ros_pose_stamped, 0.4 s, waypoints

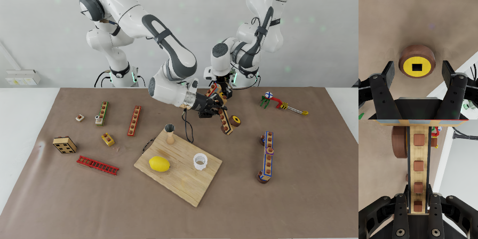R 466 153 171, -5 86 -50, -18 48 86, 32. L 227 214 22, -14 23 -96, -87 -49 1, 70. Camera 1043 -50 897, -59 1 -81, 1 100 1
right_pose: {position: {x: 0.4656, y: 0.1527, z: 0.1706}, orientation: {x: -0.091, y: 0.861, z: 0.499, w: 0.021}}
right_gripper: {position: 0.0321}
left_pose: {position: {x: 0.2268, y: 0.2136, z: 0.0221}, orientation: {x: -0.856, y: 0.499, z: 0.118, w: 0.065}}
left_gripper: {position: 0.0697}

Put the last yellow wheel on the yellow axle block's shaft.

right_pose: {position: {x: 0.4656, y: 0.1527, z: 0.1705}, orientation: {x: -0.091, y: 0.861, z: 0.499, w: 0.021}}
right_gripper: {position: 0.0002}
left_pose: {position: {x: 0.2291, y: 0.2138, z: 0.0143}, orientation: {x: -0.858, y: 0.496, z: 0.113, w: 0.066}}
left_gripper: {position: 0.0298}
